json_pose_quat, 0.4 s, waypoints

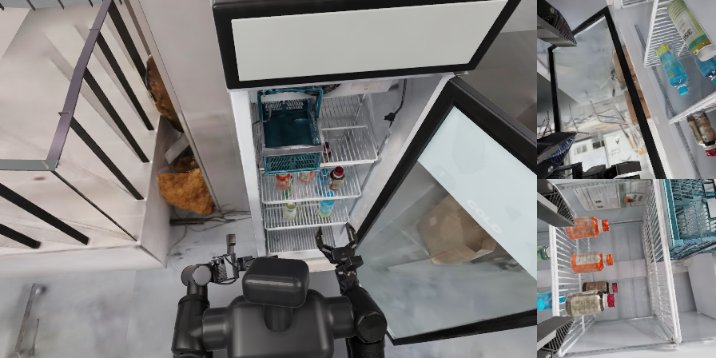R 363 -245 381, 99 8 8, 9 -99 -11, 106. L 287 -19 219, 18 -93 -32, -28 -36 89, 106. Camera -86 9 1480, 52 -2 -86, -8 -100 -3
{"right": {"position": [0.363, -0.245, 0.381], "rotation": [0.070, -0.677, 0.012, -0.732], "gripper": 0.106}, "left": {"position": [0.287, -0.019, 0.219], "rotation": [0.561, 0.811, -0.064, 0.155], "gripper": 0.106}}

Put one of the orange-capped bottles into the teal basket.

{"right": {"position": [0.381, -0.213, 0.383], "rotation": [0.064, -0.696, -0.005, -0.715], "gripper": 0.091}}
